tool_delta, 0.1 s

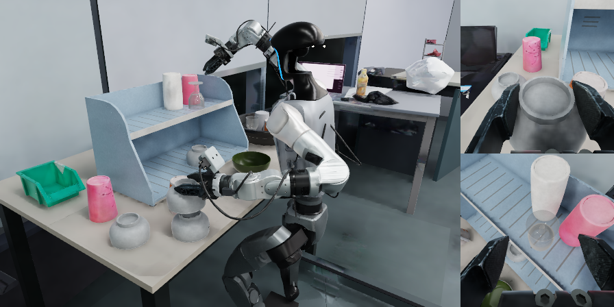R -88 184 1256, -76 65 -10, -13 0 99, 76. L -113 386 759, -91 15 39, 39 0 92, 56. Camera 528, 0 37 93, 100 0 0

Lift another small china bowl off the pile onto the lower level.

R500500500500500500501 L520505514497503499482
